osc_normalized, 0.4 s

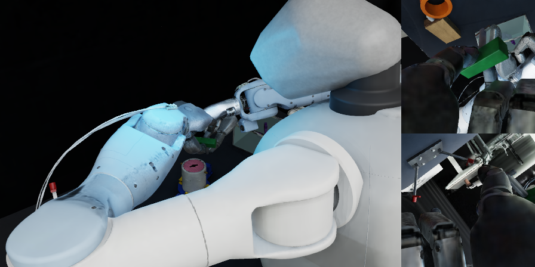R 428 -1 216, -19 71 -68, -96 -28 -2, 70, tips -63 -52 201, -61 -133 201, -27 -76 98, -7 -80 92, 11 -87 83. L 352 47 287, 22 -41 -89, 51 -72 46, 12, tips -44 85 193, -44 107 194, -22 76 100, -3 78 94, 16 85 83. Camera -194 547 797, 63 -56 -55, -66 -75 0

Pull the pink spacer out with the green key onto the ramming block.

[0.193, 0.001, -0.335, -0.009, 0.010, -0.496, -0.53, 0.000, 0.000, 0.000, 0.000, 0.000, 0.000, 0.000, 0.000, 0.000, 0.000, 0.000, 0.000, 0.000, 0.000, 0.000, 0.000, 0.000, 0.000, 0.000, 0.000, 0.000, 1.00, 0.000, 0.000, 0.000, 0.000, 0.000, 0.000, 0.000, 0.000, 0.000, 0.000, 0.000, 0.000, 0.000, 0.000, 0.000]
